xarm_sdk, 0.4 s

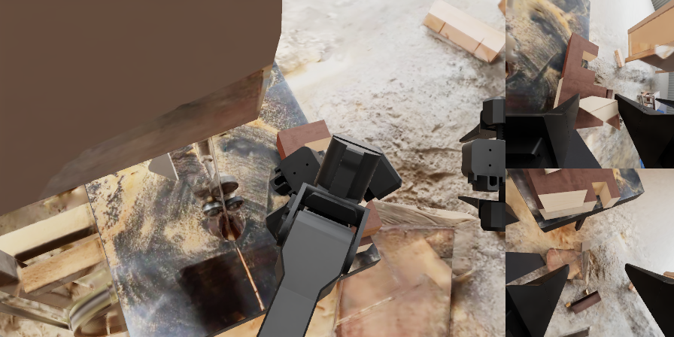R 336 -364 144, 42 18 -89, 85 -43 31, 85. L 383 -159 151, 43 -44 -79, 4 -86 50, 49. Camera 189 58 816, 38 -16 -91, -39 -92 0
right.set_servo_cartesian([335.9, -363.6, 143.9, 160.8, -19.3, 69.5])
right.set_gripper_position(838)
left.set_servo_cartesian([382.9, -158.9, 150.8, 147.6, -20.9, 15.2])
left.set_gripper_position(487)

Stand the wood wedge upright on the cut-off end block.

right.set_servo_cartesian([336.0, -363.4, 143.8, 160.9, -19.4, 69.5])
right.set_gripper_position(850)
left.set_servo_cartesian([382.6, -159.2, 148.7, 147.4, -21.0, 15.3])
left.set_gripper_position(64)
